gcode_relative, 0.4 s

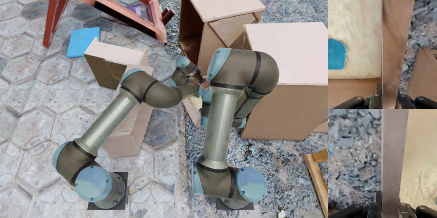R 485 -314 96, 14 -36 -92, 93 36 0, 17. L 769 -252 100, 21 -56 -80, 93 36 -1, 17. Camera -98 28 1207, 49 0 -87, 0 -100 0

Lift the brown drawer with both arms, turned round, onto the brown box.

T1 G91 G1 X-15.4 Y19.2 Z79.5 A-0.1 B0.1 C5.5 S0.1
T2 G91 G1 X-22.2 Y45.5 Z80.0 A0.1 B-0.2 C5.5 S0.0
